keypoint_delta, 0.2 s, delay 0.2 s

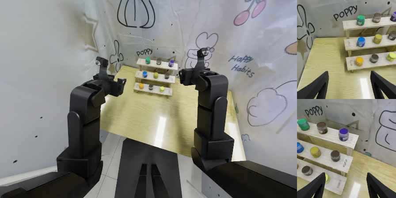R 195 305 323, -13 50 86, 99 -1 15, 60. L -137 303 272, 28 45 85, 95 1 -32, 60. Base. Camera 573, 1 88 48, 100 -1 0

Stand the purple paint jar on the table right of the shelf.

R461493576541524499534528467 L500500500496500502504500498 B500500500
